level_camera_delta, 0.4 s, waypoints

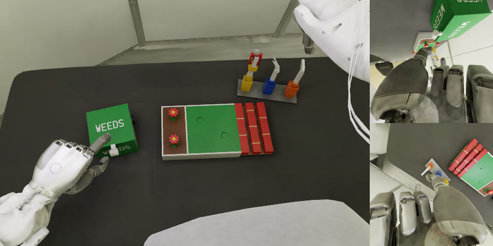R 320 538 495, 47 88 -10, -20 -1 -98, 28, tips -49 -72 197, -46 -107 197, -28 -73 100, -8 -77 94, 10 -85 84. L -191 616 239, 34 70 64, 15 -70 69, 34, tips -52 71 195, -49 114 193, -28 77 99, -7 79 94, 11 86 83. Camera 766, 0 89 45, 100 0 0

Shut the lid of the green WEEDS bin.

done
